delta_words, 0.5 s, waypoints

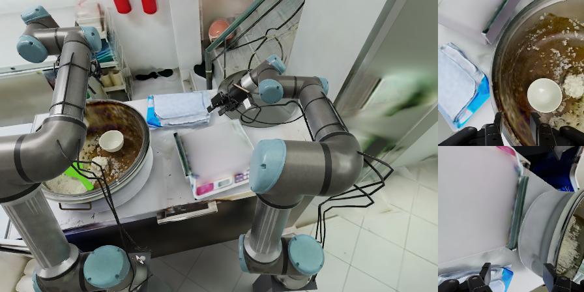R -13 814 728, -72 69 -10, -62 -69 -37, 69. L -484 745 792, 28 96 -2, -63 16 -76, 39. Camera 1081, 1 82 57, 100 -1 0

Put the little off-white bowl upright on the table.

R down 1 away 1 tipaway 0 L left 50 down 173 near 48 tipaway 10 cw 28 tipleft 3 close 1
